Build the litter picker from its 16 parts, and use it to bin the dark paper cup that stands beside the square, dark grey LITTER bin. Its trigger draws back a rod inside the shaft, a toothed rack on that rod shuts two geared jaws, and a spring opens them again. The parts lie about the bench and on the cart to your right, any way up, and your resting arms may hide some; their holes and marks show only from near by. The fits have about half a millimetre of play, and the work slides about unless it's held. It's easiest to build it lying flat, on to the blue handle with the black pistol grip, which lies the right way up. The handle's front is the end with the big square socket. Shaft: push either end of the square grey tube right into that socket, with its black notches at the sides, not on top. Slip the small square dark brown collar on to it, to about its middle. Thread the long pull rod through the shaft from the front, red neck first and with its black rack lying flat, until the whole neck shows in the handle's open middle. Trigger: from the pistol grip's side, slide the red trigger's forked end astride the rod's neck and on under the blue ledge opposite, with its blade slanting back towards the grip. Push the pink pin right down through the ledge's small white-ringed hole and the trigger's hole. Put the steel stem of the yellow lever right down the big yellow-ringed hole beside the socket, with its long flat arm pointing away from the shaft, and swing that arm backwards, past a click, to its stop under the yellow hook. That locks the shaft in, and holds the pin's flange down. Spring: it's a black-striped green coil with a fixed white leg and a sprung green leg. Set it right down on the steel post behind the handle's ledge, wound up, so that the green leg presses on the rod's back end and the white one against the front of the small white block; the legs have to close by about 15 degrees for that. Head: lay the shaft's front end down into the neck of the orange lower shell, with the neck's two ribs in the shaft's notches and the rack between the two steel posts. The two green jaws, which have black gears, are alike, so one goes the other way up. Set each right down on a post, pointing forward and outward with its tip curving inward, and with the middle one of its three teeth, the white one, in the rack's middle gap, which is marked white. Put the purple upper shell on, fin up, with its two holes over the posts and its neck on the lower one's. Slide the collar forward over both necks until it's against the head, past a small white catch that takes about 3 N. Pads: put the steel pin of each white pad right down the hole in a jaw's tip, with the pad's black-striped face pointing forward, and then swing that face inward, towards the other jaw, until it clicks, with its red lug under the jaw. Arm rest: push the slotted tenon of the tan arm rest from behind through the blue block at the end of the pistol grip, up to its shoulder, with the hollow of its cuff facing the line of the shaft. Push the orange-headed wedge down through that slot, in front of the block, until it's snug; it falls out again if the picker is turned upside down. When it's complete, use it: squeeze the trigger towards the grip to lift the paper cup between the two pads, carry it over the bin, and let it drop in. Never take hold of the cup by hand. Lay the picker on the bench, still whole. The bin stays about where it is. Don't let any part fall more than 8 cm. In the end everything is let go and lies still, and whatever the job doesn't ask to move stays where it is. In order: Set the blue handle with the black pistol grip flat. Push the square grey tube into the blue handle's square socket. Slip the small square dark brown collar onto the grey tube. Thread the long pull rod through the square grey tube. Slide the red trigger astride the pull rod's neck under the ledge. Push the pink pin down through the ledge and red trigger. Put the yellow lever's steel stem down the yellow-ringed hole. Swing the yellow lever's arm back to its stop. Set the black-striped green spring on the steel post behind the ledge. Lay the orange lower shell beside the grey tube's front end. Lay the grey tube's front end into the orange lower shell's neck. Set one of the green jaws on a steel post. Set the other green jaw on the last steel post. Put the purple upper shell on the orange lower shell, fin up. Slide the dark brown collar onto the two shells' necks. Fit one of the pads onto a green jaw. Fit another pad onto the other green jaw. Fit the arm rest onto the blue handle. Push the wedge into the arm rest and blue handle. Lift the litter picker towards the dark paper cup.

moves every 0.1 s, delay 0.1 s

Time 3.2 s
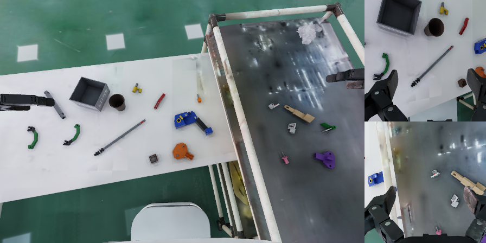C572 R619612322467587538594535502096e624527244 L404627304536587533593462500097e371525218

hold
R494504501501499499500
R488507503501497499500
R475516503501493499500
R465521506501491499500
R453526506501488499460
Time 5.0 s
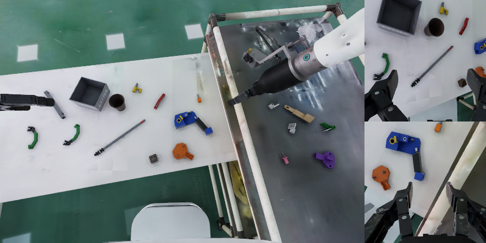C572 R551646319468595506578523558050e606544266 L404627304536587533593462500097e371525218

R461546484501491497500e482521508
R471556486504495497500
R476562488506497498500
R484564487507498498500
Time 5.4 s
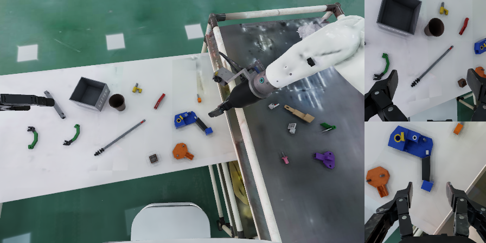C572 R538664315472596508574516566050e600553268 L404627304536587533593462500097e371525218

R488561489507500498500
R491545490505500499500
R492530491503500500500
R496514496
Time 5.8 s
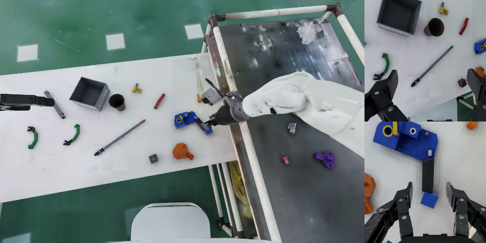C572 R534685312474595516574508567050e597565262 L404627304536587533593462500097e371525218

R498506496
hold
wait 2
R499505501502501499500
R498509502503501499500
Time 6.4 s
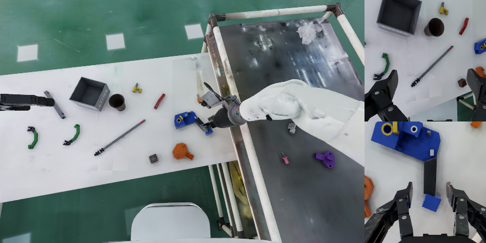C572 R534687311475595518574507567050e596567260 L404627304536587533593462500097e371525218

R494514501504500499494
R494516502503500499494
R495513500502500499495
R495510501
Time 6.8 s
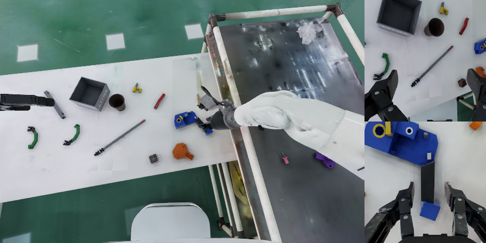C572 R533692313477595523575503566045e594571258 L404627304536587533593462500097e371525218

R496509501
R497508502501500500500
R497508501
R497506499
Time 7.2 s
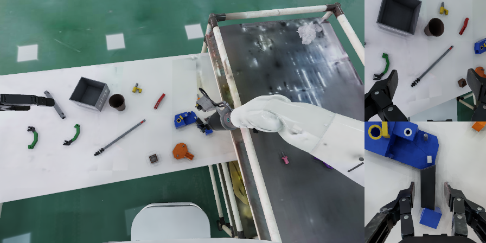C572 R532696314477594524575502566044e592573258 L404627304536587533593462500097e371525218

R498505500501500499500
R498506501
R497506500
R498504500500500500460
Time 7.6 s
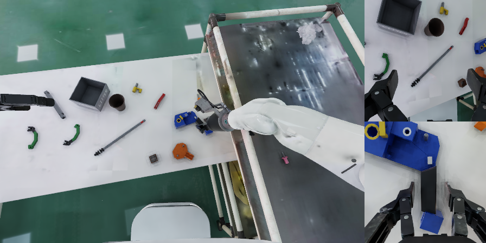C572 R531698314478594525575500566044e591574257 L404627304536587533593462500097e371525218

R498501499500500500460
R499500499500500500468
R500500499500500500479
R500500499500500500478
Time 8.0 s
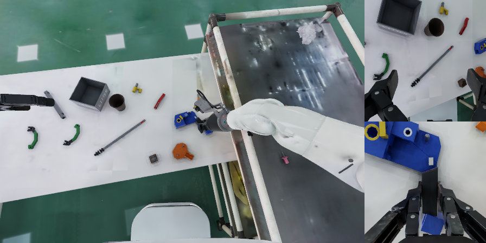C572 R531698314478594525575500566022e590575257 L404627304536587533593462500097e371525218

R500500499500500500478
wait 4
R493498500500499500490
R486495500500497500490
R473491501500495501490
R464488502500493501490
